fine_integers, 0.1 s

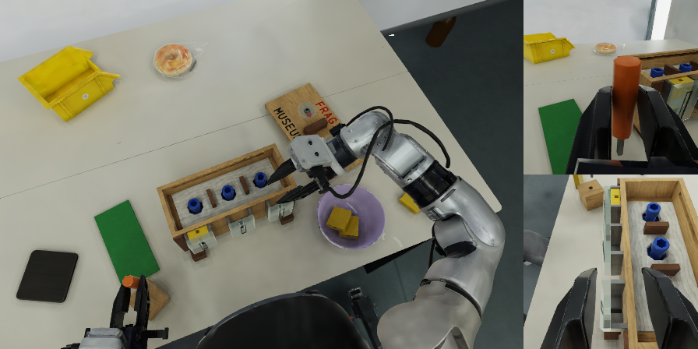R 274 -90 166, -5 86 -50, 100 6 0, 34. L 212 167 146, 94 -34 1, -34 -94 3, 16. Camera 82 8 688, 40 -14 -91, -34 -94 0
27361,-8973,16577,-15250,-16266,-8842,3351,21211,16735,14553,20105,-3288,20292,1649

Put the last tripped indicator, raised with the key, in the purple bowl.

27363,-8965,16548,-15261,-16253,-8846,3442,20624,18556,12071,20887,-3125,20313,0
